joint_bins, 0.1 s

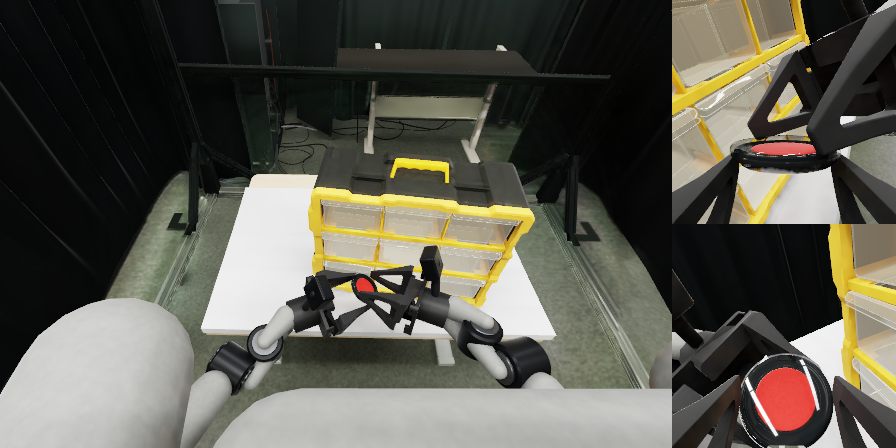R joints 33 34 -8 -129 20 5 -48, 400 -6 198, 41 91 -4, 88 -41 -24, 58. L joints 22 40 -18 -110 4 -31 -38, 402 11 177, 39 -92 -1, -89 -38 -27, 59. Torso joints 627. Camera 64 58 704, 70 0 -72, 0 -100 0

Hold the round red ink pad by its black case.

126 132 129 122 128 138 131 144 128 128 128 128 128 128 128 154 128
